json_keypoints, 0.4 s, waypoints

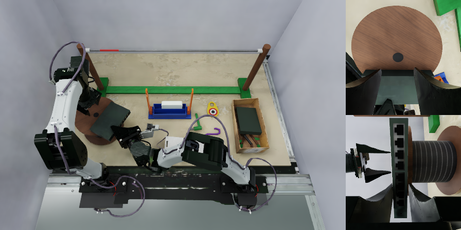R 204 250 141, 85 53 -1, -1 0 -100, 25. L 279 352 184, 16 29 -94, 89 -47 1, 58. Camera -171 11 957, 48 -1 -88, 0 -100 1
{"right": {"points": [102.1, 186.8, 142.2, 204.4, 250.0, 163.6, 204.0, 249.8, 118.8]}, "left": {"points": [259.5, 317.0, 297.6, 313.4, 333.8, 184.7, 244.4, 370.0, 184.1]}}

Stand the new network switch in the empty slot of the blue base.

{"right": {"points": [96.9, 176.0, 184.6, 199.0, 239.2, 193.2, 198.8, 239.1, 173.2]}, "left": {"points": [265.3, 327.8, 327.7, 318.6, 346.1, 214.9, 249.7, 382.0, 214.9]}}
